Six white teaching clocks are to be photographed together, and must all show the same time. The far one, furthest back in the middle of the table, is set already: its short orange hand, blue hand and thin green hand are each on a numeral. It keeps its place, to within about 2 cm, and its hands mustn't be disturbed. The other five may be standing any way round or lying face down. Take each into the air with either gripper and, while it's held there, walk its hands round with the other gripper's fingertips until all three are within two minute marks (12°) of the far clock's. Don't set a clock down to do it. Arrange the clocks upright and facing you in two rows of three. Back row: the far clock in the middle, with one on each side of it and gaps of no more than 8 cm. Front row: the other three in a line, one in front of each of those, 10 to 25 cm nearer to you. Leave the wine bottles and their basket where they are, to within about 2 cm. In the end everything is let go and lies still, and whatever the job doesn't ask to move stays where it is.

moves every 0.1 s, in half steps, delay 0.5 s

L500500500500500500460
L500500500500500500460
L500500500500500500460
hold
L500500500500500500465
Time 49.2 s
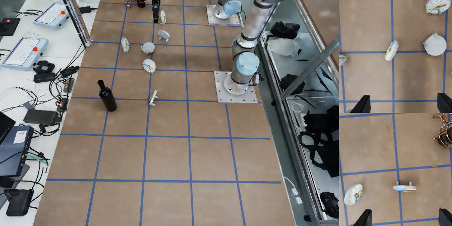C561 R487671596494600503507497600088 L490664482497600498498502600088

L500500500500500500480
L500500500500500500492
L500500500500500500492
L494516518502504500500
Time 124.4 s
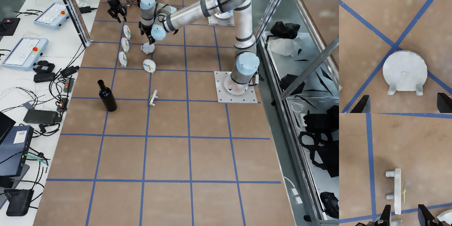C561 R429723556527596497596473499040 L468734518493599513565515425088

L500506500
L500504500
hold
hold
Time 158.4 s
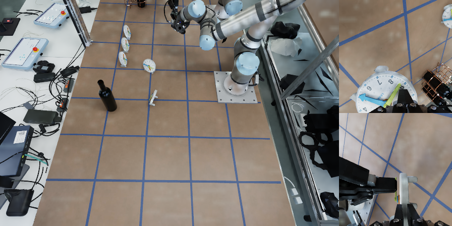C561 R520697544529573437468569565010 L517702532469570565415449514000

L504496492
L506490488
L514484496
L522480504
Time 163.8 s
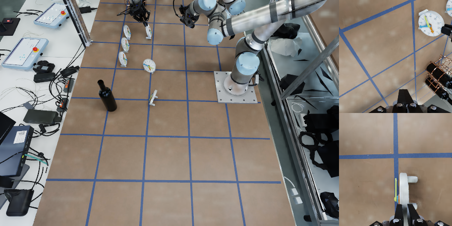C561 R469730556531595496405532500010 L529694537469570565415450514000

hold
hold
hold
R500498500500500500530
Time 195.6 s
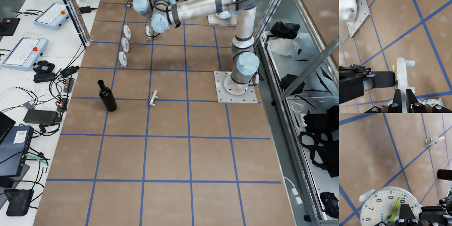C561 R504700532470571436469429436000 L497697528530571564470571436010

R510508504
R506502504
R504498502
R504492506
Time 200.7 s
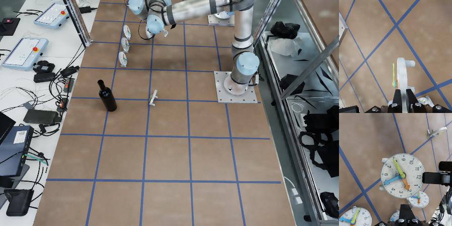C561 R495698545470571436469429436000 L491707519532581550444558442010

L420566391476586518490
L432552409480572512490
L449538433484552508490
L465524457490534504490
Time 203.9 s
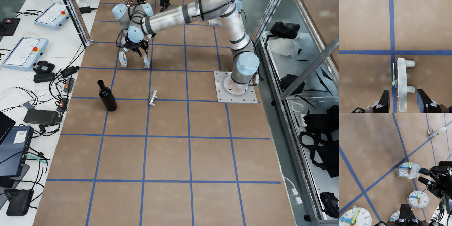C561 R495698545470571436469429436000 L469732488532595501405532500039

L496464500
L496474500
L498484500
L498490500
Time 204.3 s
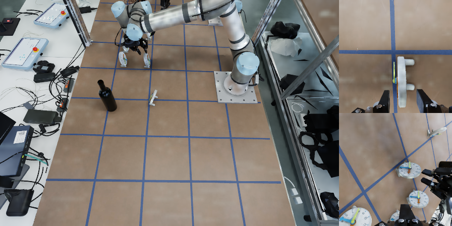C561 R495698545470571436469429436000 L468728488532595501405532500039

L500494500
L500496500
hold
hold
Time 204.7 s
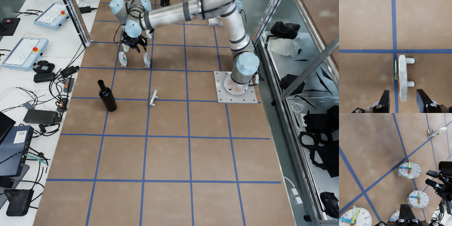C561 R495698545470571436469429436000 L467724488532595501405532500039

L498500490500500502500
L497500464506502506500
L495502424512504514500
L496504376518506522500
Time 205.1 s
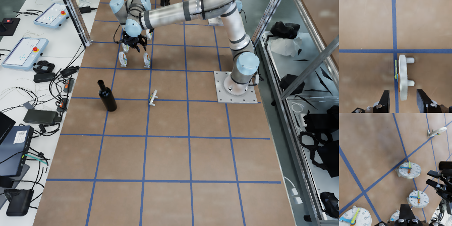C561 R495698545470571436469429436000 L467723488532595501405532500039

L501504330523508532500
L512506292525512542500
L532506263523514550500
L551504249519518558500
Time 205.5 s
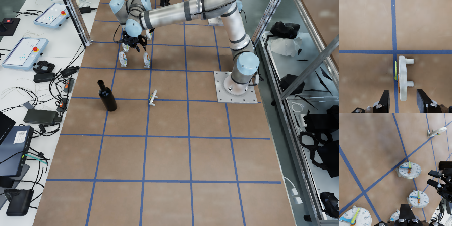C561 R495698545470571436469429436000 L467723484530595503404530501039

L548504305511514546500
L564504309505516548500
L581504316499516550500
L597504316493518552500
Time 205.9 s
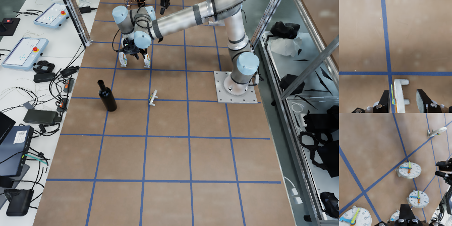C561 R495698545470571436469429436000 L467723465517598511402517507040

L607504324489518552500
L607504346485518548500
L596504378483516540500
L574504413485512528500
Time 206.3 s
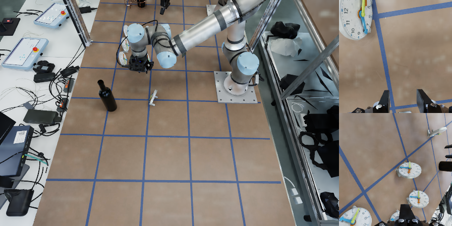C561 R495698545470571436469429436000 L473723439497599515401495513040

L551504447488508518500
L529504471494504510500
L516504486496502504500
L508504494
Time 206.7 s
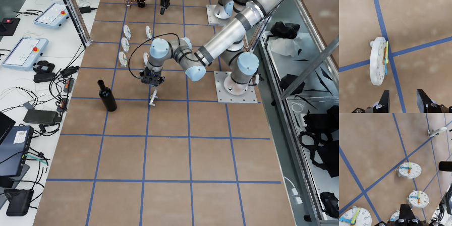C561 R495698545470571436469429436000 L486724419477597512406475521040

L504504498
hold
hold
hold
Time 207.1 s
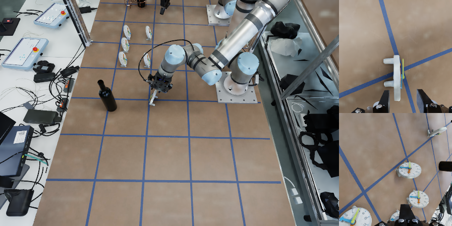C561 R495698545470571436469429436000 L491724412470595509408469525040

hold
hold
L496518502
L488550506502498500500
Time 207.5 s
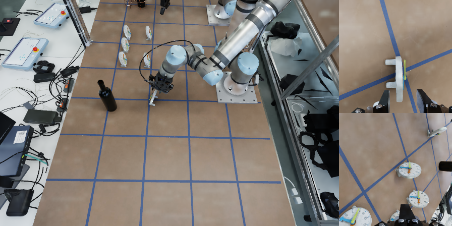C561 R495698545470571436469429436000 L492724412470595508408469526040

L486566508
L486558508
L490542506
L494524504
L496512504
L498506502
hold
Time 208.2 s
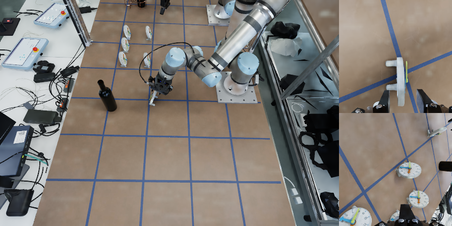C561 R495698545470571436469429436000 L491729412470595508408469525040

hold
hold
hold
hold
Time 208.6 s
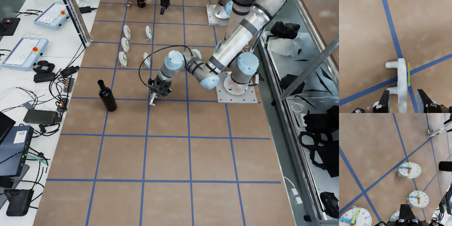C561 R495698545470571436469429436000 L490732413470595508408469525040

L502498500500500500460
L502498500500500500460
L500498500498500500460
hold
L500500500498500500473
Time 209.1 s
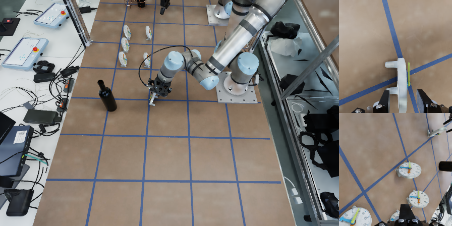C561 R495698545470571436469429436000 L490733413470595509408469525040

L500500500500500500488
L500500500500500500490
L500500500500500500490
L500500500500500500490
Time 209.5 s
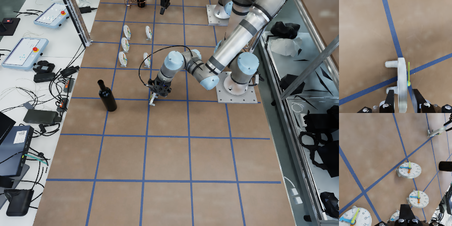C561 R495698545470571436469429436000 L490733413470595508408469525011

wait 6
L500494500
L500490500
L500478500
L500470500
L498462498
L498458498
L498456498
L500456498
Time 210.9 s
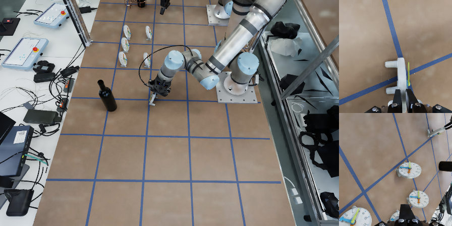C561 R495698545470571436469429436000 L490732413470595508408469525010

L500456500
L500454500
L500454500
L498454500
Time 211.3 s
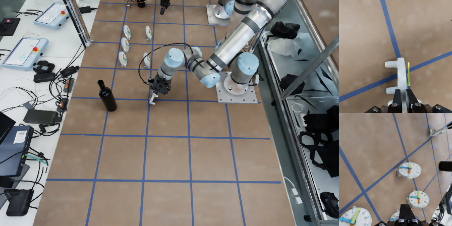C561 R495698545470571436469429436000 L490728413470595508408469525010

L498454500
L498454498
L500454500
L500454500
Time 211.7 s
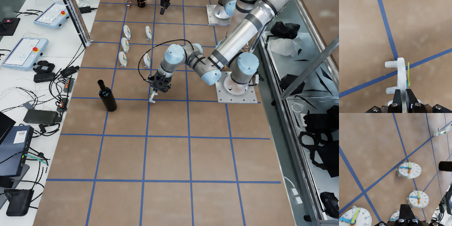C561 R495698545470571436469429436000 L490722413470595508408469525010

L500454500
L500454500
L500466498
L498476498
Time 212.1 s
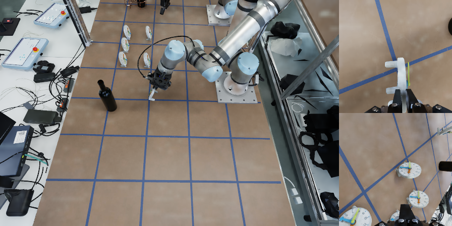C561 R495698545470571436469429436000 L490717413470595508408469525010

L498486498
L498492498
L500496500
hold
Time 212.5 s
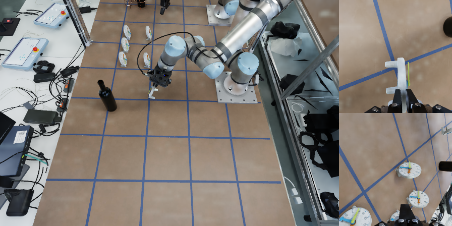C561 R495698545470571436469429436000 L490712413470595508408469525010

hold
L496498506500504500490
L490498526502514500490
L479500558506530500490
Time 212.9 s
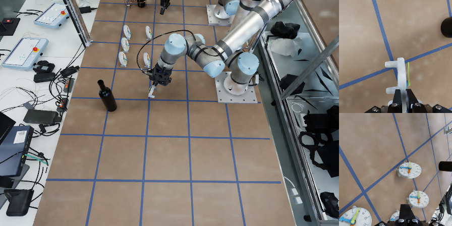C561 R495698545470571436469429436000 L490710413470595508408469525010

L468500601510548500490
L461500643514568500490
L457498683518586500490
L458494721520602502490
L467488751524614504490
L477484774528622505490
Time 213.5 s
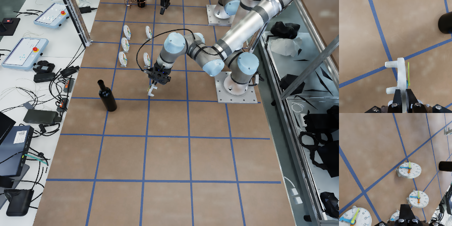C561 R495698545470571436469429436000 L489710417471595511410469531010

L488486718524594504490
L502482728526596506490
L514478738530598507490
L529472760534606511490
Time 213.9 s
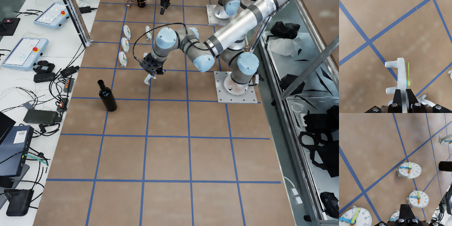C561 R495698545470571436469429436000 L483709439478593528427465559010

L528476706528584509490
L540472711532584509490
L550470707534582509490
L560466713536584509490
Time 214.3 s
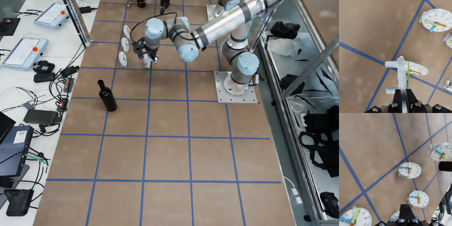C561 R495698545470571436469429436000 L482707468492589544459456580010

L566466707536580511490
L565468687534572509490
L559474655530558507490
L546480613522542506490
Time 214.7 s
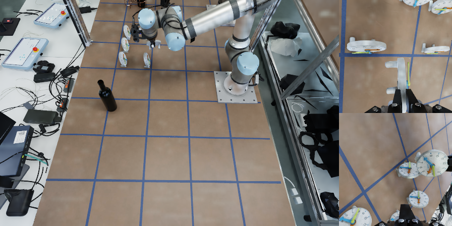C561 R495698545470571436469429436000 L486702498510581557497443582010

L529488573514528504490
L517494542508516502490
L508500522504508500490
L504502512
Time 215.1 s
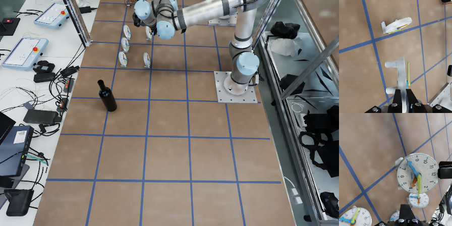C561 R495698545470571436469429436000 L493699519524574562521433572010

L502504506
L502504504
hold
hold
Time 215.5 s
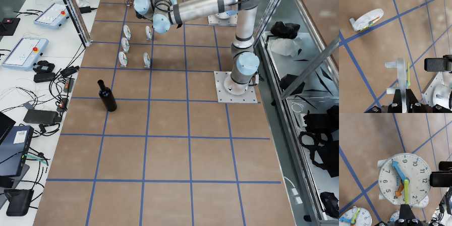C561 R495698545470571436469429436000 L497697528529571564530430565010

hold
hold
hold
hold
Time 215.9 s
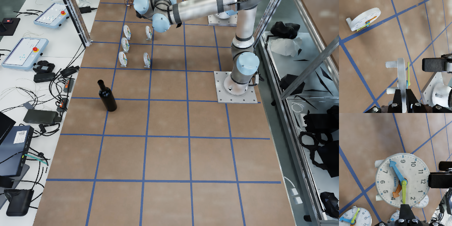C561 R495698545470571436469429436000 L497697528530571564530429564010

R508510500
R516518498
R524526496
R530532493
R532536493502500500500
R534538493
R534538493
R528530493
R518526492
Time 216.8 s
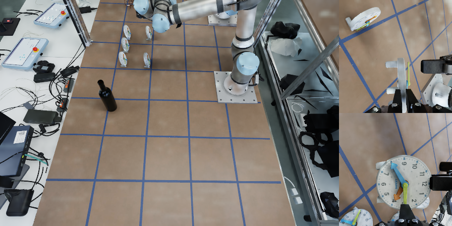C561 R497700545470570436470429436000 L497697528530571564530429564010

R508522490
R502520488
R498520486
R496516490
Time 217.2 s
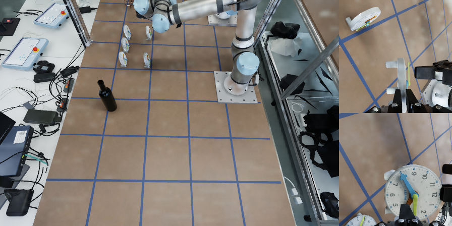C561 R501704544470571436470429436000 L497697528530571564530429564010

R496512492
R490506496
R484500500
R478496500
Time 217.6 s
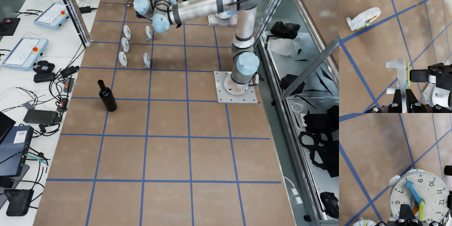C561 R502707543470571436470429436000 L497697528530571564530429564010

R474492500
R472488499
R472486497
R474484492
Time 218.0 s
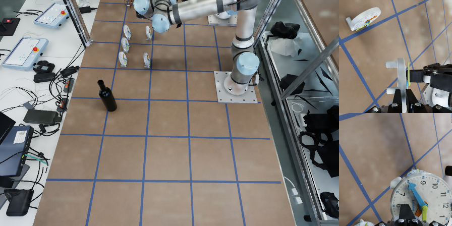C561 R501708542470571436470430436000 L497697528530571564530429564010

R476482488
R480484490
R484486490
R488490494
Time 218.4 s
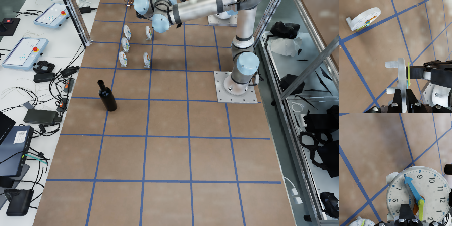C561 R498707542470571436470430436000 L497697528530571564530429564010

R490494496
R494496500
R496496504
R502490510
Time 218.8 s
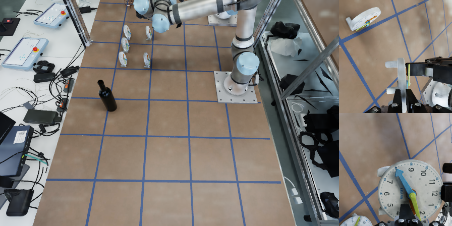C561 R496705540470571436470430436000 L497697528530571564530429564010

R506484518
R516482510
R526486502
R534490491
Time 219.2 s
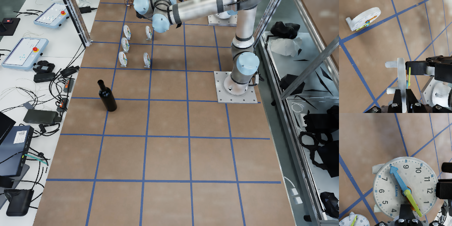C561 R495704540470571436470430436000 L497697528530571564530429564010

R540494483
R544496479
R536498483
R536498483
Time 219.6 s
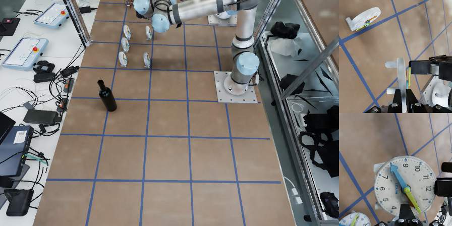C561 R496703541470571436470430436000 L497697528530571564530429564010

R536498483
R540498481
R542498479
R544498477
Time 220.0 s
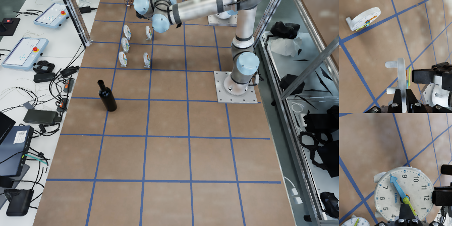C561 R500702539470571436469430436000 L497697528530571564530429564010

R536498481
R524500486
R512504488
R504508488
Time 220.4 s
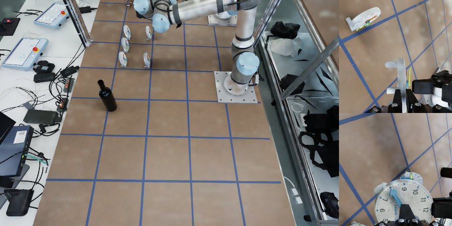C561 R505702537470571436469430436000 L497697528530571564530429564010

R498512486
R498514490
R496512494
R498512502
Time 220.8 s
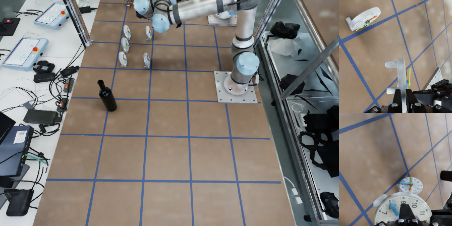C561 R508702535470571436469430436000 L497697528530571564530429564010

R500516510
R500520518
R500524524
R498524526
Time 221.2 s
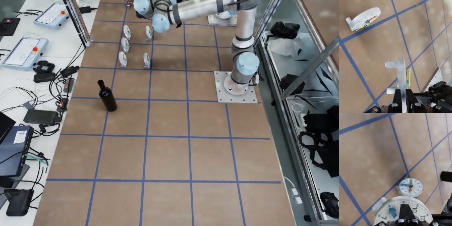C561 R508703534470571436470430436000 L497697528530571564530429564010

R497524528
R496520522
R492516522
R490514520
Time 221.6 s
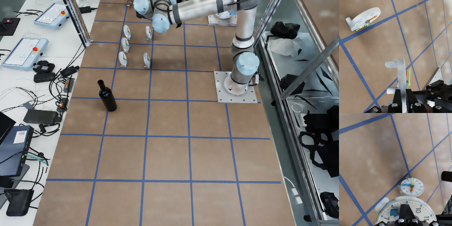C561 R508705535470571436470430436000 L497697528530571564530429564010

R488512518
R486510516
R486508514
R486508514
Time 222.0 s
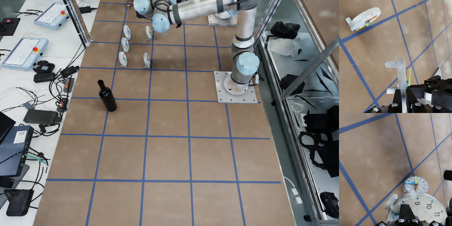C561 R508707538470571436470430436000 L497697528530571564530429564010

R486506512
R488504510
R488502508
R488502506
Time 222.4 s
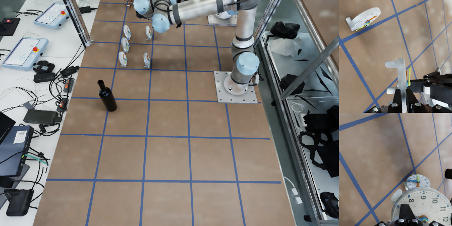C561 R506708540470571436470430436000 L497697528530571564530429564010

R490502506
R492502504
R492500504
R496500504
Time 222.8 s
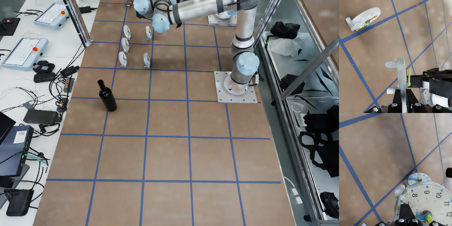C561 R505709541470571436470430436000 L497697528530571564530429564010

R500498504
R502498504
R504492508
R506486514
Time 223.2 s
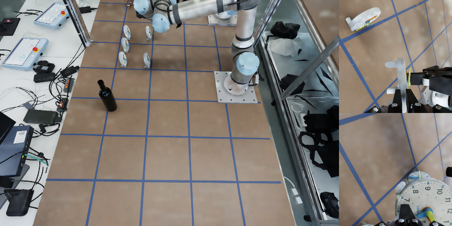C561 R504709542470571436470430436000 L497697528530571564530429564010

R506488512
R504490510
R504494506
R502496504
